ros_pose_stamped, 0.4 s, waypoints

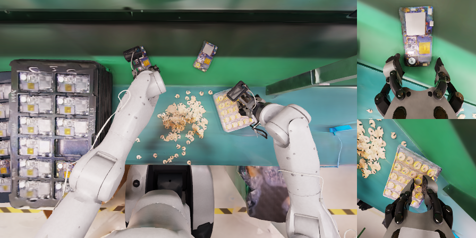R 426 -306 96, 34 26 -90, 71 -70 6, 18. L 566 91 3, 42 20 -88, 40 -91 -2, 83. Camera 367 -63 854, -2 1 -100, 1 -100 -1
right_pose: {position: {x: 0.4261, y: -0.3063, z: 0.0960}, orientation: {x: -0.898, y: -0.383, z: -0.212, w: 0.056}}
right_gripper: {position: 0.0184}
left_pose: {position: {x: 0.5662, y: 0.0909, z: 0.0026}, orientation: {x: -0.950, y: -0.199, z: -0.235, w: 0.057}}
left_gripper: {position: 0.0831}

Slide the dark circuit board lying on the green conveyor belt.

right_pose: {position: {x: 0.4260, y: -0.3063, z: 0.0959}, orientation: {x: -0.897, y: -0.383, z: -0.212, w: 0.055}}
right_gripper: {position: 0.0080}
left_pose: {position: {x: 0.5656, y: 0.0908, z: 0.0035}, orientation: {x: -0.950, y: -0.199, z: -0.233, w: 0.056}}
